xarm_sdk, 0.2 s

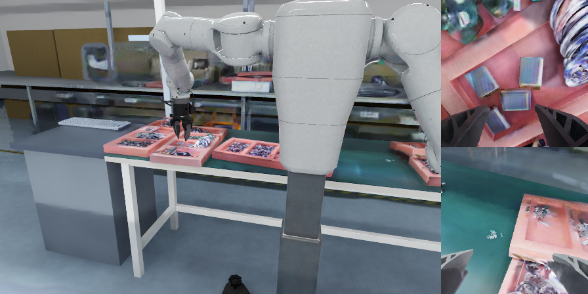R 356 -418 166, 74 28 -61, 36 -93 0, 79. L 354 553 60, 0 1 -100, -48 -88 -1, 46. Camera -859 0 464, 91 28 -32, 29 -96 0
right.set_servo_cartesian([356.0, -417.6, 166.4, 179.8, -52.4, 21.1])
right.set_gripper_position(850)
left.set_servo_cartesian([354.2, 552.6, 59.7, -179.4, 0.2, -28.4])
left.set_gripper_position(495)

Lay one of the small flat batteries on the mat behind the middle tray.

left.set_servo_cartesian([350.3, 551.3, 53.1, -180.2, 0.2, -25.9])
left.set_gripper_position(480)
